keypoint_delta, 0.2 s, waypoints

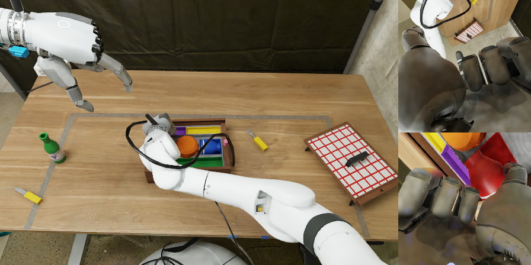R -130 816 559, 26 96 13, 2 13 -99, 51, tips -69 -134 229, -67 -200 230, -31 -147 129, -10 -149 125, 9 -156 118. L -176 404 388, 26 97 -1, 88 -23 41, 68, tips -60 126 220, -59 207 221, -20 149 122, 1 151 118, 20 157 110. Camera 889, 0 80 59, 100 0 0

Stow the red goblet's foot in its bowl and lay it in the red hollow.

R499503499502506454500494546t500500500i500499500m500500500l500500500 L500500500504499502496501498t500500500i500499500m500500500
